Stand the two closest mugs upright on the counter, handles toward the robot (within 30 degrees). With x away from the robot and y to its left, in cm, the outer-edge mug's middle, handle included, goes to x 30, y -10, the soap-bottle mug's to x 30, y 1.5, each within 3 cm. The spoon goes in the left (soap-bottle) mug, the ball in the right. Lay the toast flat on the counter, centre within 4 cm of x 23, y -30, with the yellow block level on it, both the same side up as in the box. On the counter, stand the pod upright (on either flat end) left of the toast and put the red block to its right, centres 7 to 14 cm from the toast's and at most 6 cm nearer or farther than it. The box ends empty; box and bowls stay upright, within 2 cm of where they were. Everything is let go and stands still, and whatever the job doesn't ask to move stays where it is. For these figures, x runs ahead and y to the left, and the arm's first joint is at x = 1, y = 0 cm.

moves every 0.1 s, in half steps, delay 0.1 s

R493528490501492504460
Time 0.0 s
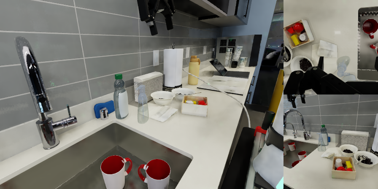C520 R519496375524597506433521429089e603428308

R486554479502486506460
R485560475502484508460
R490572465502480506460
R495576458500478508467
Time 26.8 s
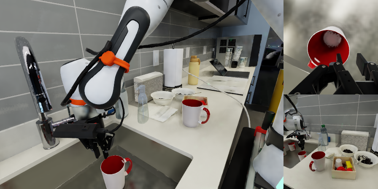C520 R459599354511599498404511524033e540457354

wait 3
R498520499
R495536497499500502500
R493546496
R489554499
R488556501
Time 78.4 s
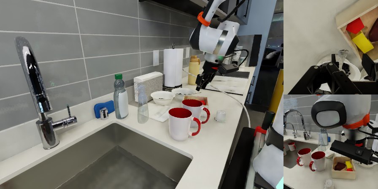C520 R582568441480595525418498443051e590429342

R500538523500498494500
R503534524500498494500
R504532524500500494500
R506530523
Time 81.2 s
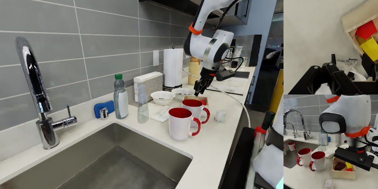C520 R582575445483595526418501443051e582433351

R500502494
R500502494
R501502496
R499500498498498501460
R500498500500498500460
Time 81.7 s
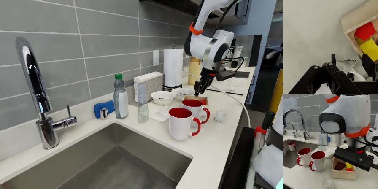C520 R582575444483595525418500443048e582433351

R506478486500498500460
R514458469500500500463
R513426440500500500473
R502400418501502502480
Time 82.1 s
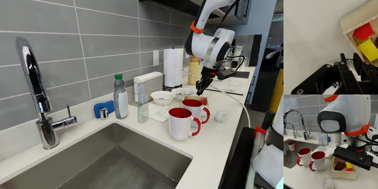C520 R584572442484596524419502442021e587431345

R477394409501502504481e635468330
R459394404502502506481e617480322
R464420423502504508490
R479450446500504506490
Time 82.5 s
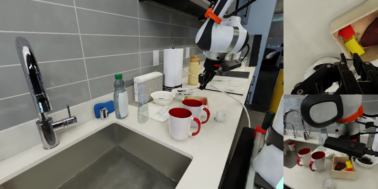C520 R579559432484595526419502441021e599427330

R496480470497504503490
R506500484494504500490
R506508492493504498490
R507510494493502498490
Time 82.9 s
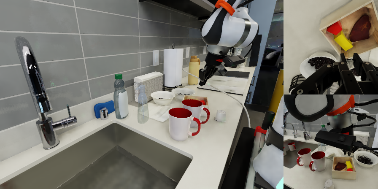C520 R578556429481594527419501442021e604427321

R505508496495502497490
R504506501
R505504503
R503502503
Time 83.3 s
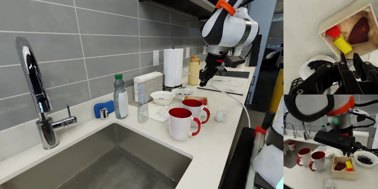C520 R579556428482595525418500442021e604427321

R502500506
R500498506
R500498506
R499498504
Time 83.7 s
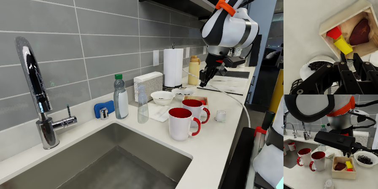C520 R579557428483595525418500442021e604427321

hold
hold
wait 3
R491478474493500496490
R481458447487500491490
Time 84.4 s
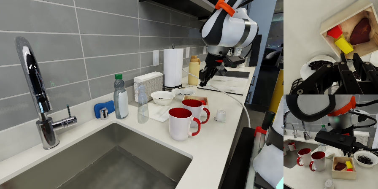C520 R579557428483596524418500442021e604427319

R469428419480502487490
R462404399479502485490
R458392385479504485490
R458390379479504483490
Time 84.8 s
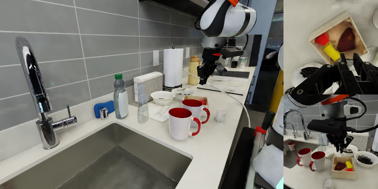C520 R573547416492599510418499442021e605428308

R457398375476504482490
R455408375474502480490
R453424389477502484490
R448440400478500487490
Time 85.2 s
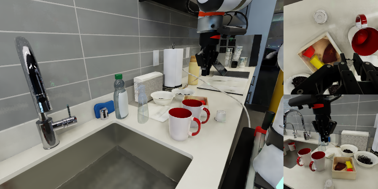C520 R568533398504600497417502444021e607432294

R443452408479502491490
R455468434482500497490
R453472434482500497490
R449472427480502495490
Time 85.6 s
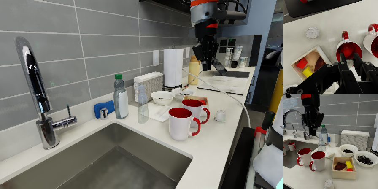C520 R563527387512599488417503444021e609433291

R439470415476502494490
R447476436482500497490
R444478434481500497490
R443480429478502496490
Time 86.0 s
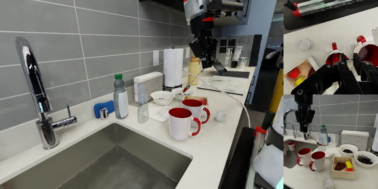C520 R559523377518596480417504444021e608433292

R437478416473502493490
R445484436478500496490
R443486435478500494490
R439488430475502492490
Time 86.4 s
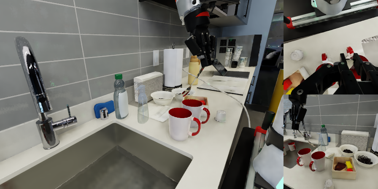C520 R553520367523593471417503445021e607432294

R433488417473502491490
R443492437478502496490
R448524461485500500490
R453554480490502503490
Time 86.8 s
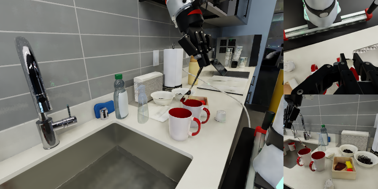C520 R547520359528588463417503445021e604430299

R453580488491502507490
R458572491494502508490
R466584491496502507490
R473586493498502507490
